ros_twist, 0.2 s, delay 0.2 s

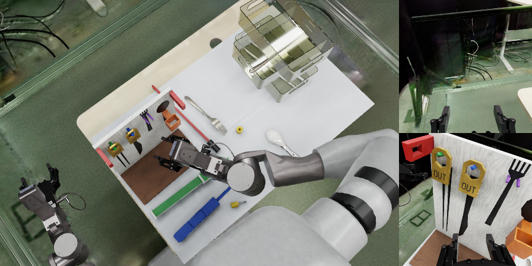R 382 -67 213, 82 37 -43, 46 -87 14, 44. L 577 246 120, 95 -13 -27, -14 -99 -3, 70. Camera 109 34 1206, 23 -20 -95, -64 -77 0

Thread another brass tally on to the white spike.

right_twist: {linear: {x: 0.005, y: 0.033, z: 0.067}, angular: {x: 0.30, y: -0.38, z: -0.31}}
right_gripper: {position: 0.045}
left_twist: {linear: {x: 0.000, y: 0.000, z: 0.000}, angular: {x: 0.00, y: 0.00, z: 0.00}}
left_gripper: {position: 0.070}
